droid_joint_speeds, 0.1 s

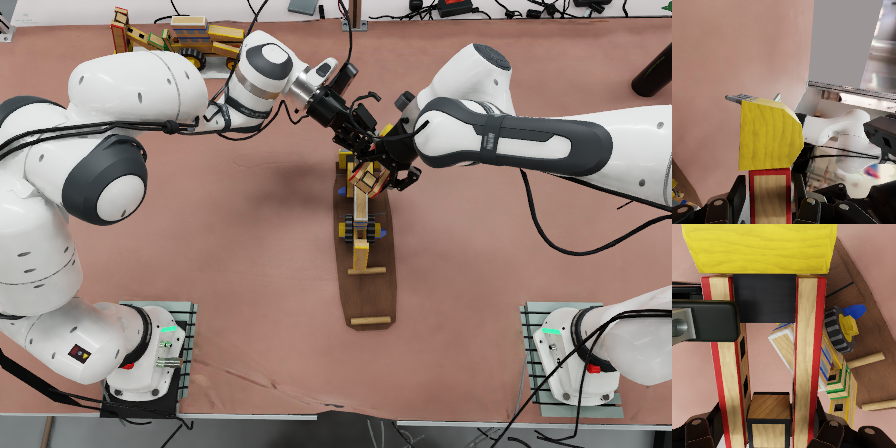R joints 27 2 22 -127 41 138 50, 317 -21 257, -18 49 -85, -54 -78 -33, 68. L joints -30 32 -5 -99 -73 104 28, 397 -41 249, -53 -78 -33, -2 -37 93, 44. Camera -49 27 1057, 31 3 -95, 0 -100 -3

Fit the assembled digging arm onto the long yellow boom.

[0.00, -0.01, 0.00, -0.01, 0.00, -0.01, 0.00, 0.69, 0.08, -0.04, 0.11, 0.03, 0.08, -0.18, -0.02, 0.50]
